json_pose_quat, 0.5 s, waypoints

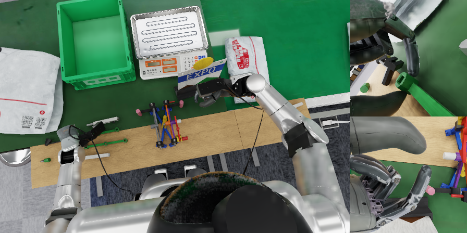R 376 -110 207, -70 55 -45, 69 38 -61, 18, tips 64 141 101, 66 140 131, 26 100 80, 23 99 84, 8 124 87. L 336 437 9, -12 23 -97, -90 -44 0, 17, tips 38 -136 106, 22 -134 144, -11 -109 87, -17 -111 85, -26 -133 88. Camera 155 10 1008, 22 -3 -98, -13 -99 0
{"right": {"position": [0.376, -0.110, 0.207], "rotation": [0.523, -0.555, -0.646, 0.024], "gripper": 0.018, "thumb": [0.064, 0.141, 0.101], "index": [0.066, 0.140, 0.131], "middle": [0.026, 0.100, 0.080], "ring": [0.023, 0.099, 0.084], "little": [0.008, 0.124, 0.087]}, "left": {"position": [0.336, 0.437, 0.009], "rotation": [0.067, -0.843, 0.523, 0.110], "gripper": 0.017, "thumb": [0.038, -0.136, 0.106], "index": [0.022, -0.134, 0.144], "middle": [-0.011, -0.109, 0.087], "ring": [-0.017, -0.111, 0.085], "little": [-0.026, -0.133, 0.088]}}

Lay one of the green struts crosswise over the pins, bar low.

{"right": {"rotation": [0.519, -0.557, -0.648, 0.025], "gripper": 0.022, "thumb": [0.064, 0.142, 0.099], "index": [0.066, 0.139, 0.130]}, "left": {"position": [0.335, 0.438, 0.042], "rotation": [0.072, -0.839, 0.527, 0.111], "gripper": 0.000}}
